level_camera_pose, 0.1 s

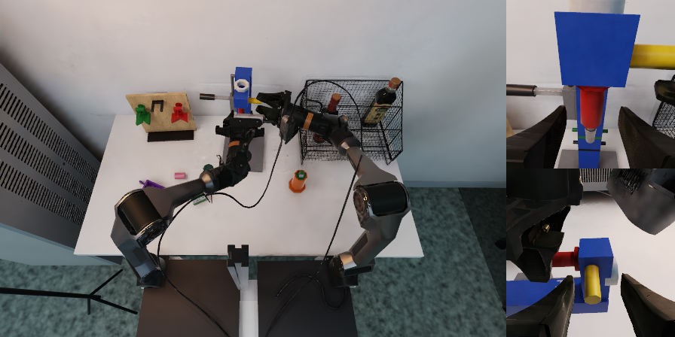R 34 613 526, -92 -2 39, 2 -100 0, 46. L -22 677 535, 6 18 98, 100 0 -6, 49. Camera 965, 2 89 46, 100 -2 0
R509653381408498539502400500046 L494669384506518598600500494049

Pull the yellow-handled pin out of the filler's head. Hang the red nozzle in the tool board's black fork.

R507654383409499541501400499046 L494669386506517598600500494050
